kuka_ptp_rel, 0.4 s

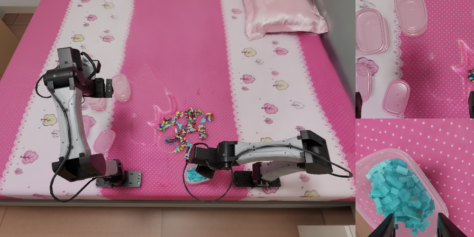R joints 84 75 46 -47 4 17, 39 -59 88, 10 23 -97, 92 -40 0, 39. L joints 12 77 98 -84 7 11, 275 349 317, 47 -2 -88, 0 -100 2, 98. Camera -183 38 966, 46 1 -89, 0 -100 -1

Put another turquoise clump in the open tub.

R: PTP_REL {A1 -17.62, A2 19.43, A3 19.97, A4 -4.43, A5 -2.07, A6 -6.79}
R: GRIP(39.8)
